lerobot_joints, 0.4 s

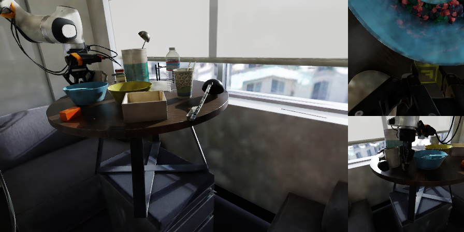R joints 15 11 10 -113 5 129 -52, 556 274 25, 4 13 -99, -96 27 0, 29. Camera 64 -607 227, 76 54 -36, 57 -82 -5
{"j1.pos": 15.2, "j2.pos": 11.3, "j3.pos": 9.6, "j4.pos": -112.9, "j5.pos": 4.9, "j6.pos": 129.3, "j7.pos": -51.8, "grip.pos": 33}

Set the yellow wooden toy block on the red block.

{"j1.pos": 15.7, "j2.pos": 7.4, "j3.pos": 9.7, "j4.pos": -112.0, "j5.pos": 4.8, "j6.pos": 124.9, "j7.pos": -50.8, "grip.pos": 0}
